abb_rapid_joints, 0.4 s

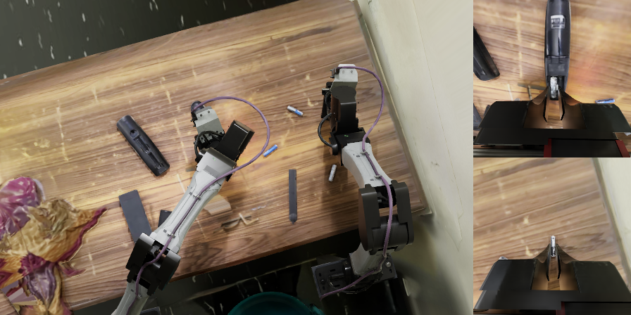R joints -6 110 57 11 7 6, 462 -373 19, 73 -20 -65, -26 -97 0, 9. L joints -46 139 122 -56 -23 -53, 387 -35 30, 45 9 -89, 18 -98 -1, 18. Camera 187 -36 1438, 13 -3 -99, -25 -97 0
T_ROB_R: MoveAbsJ [-5.6,109.5,57.4,11.1,7.3,5.7], vmax, fine, tool0;
T_ROB_R: g_MoveTo 9.4;
T_ROB_L: MoveAbsJ [-46.0,139.5,121.6,-56.5,-22.9,-53.0], vmax, fine, tool0;
T_ROB_L: g_MoveTo 18.4;

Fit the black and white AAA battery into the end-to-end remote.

T_ROB_R: MoveAbsJ [-5.6,103.1,57.1,10.4,7.3,5.7], vmax, fine, tool0;
T_ROB_R: g_MoveTo 0.0;
T_ROB_L: MoveAbsJ [-45.7,129.6,120.0,-56.6,-22.7,-52.6], vmax, fine, tool0;
T_ROB_L: g_MoveTo 19.0;
